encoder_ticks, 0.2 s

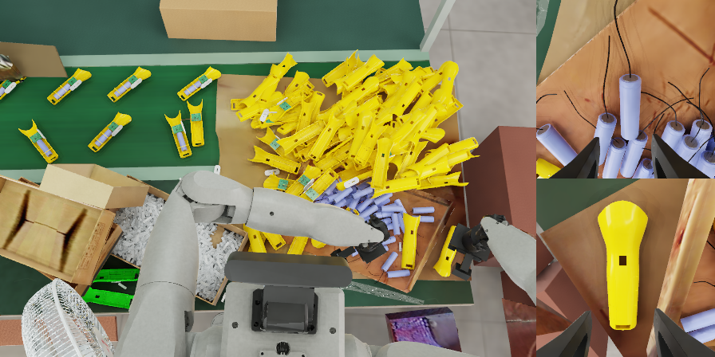R joints -44 -94 79 112 40 35 47, 353 -511 91, 0 0 -100, 41 91 0, 45. L joints 65 3 -103 -94 -49 -48 66, 350 -241 61, 7 -9 -99, 84 54 1, 37. Camera 30 24 1391, 36 2 -93, 6 -100 0
1548,973,2945,3319,2505,2452,2580,45,2791,2087,875,980,1487,1504,2793,37

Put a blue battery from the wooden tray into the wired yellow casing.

1548,973,2945,3319,2505,2452,2580,46,2778,2090,885,981,1474,1502,2797,36
